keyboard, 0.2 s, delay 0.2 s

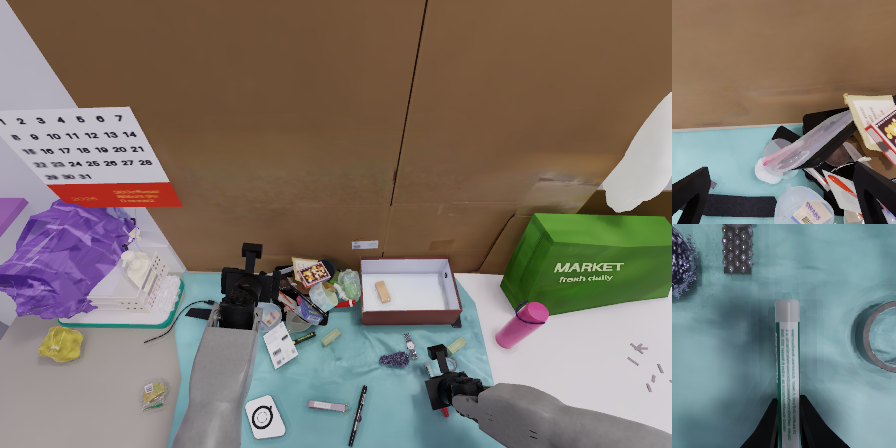R 263 961 224, -6 94 33, 98 -1 21, 13. L -209 733 437, -7 61 79, 99 15 -3, 89. Base. Camera 978, 0 77 63, 100 1 0

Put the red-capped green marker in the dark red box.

R> a2 r1 s2 x13
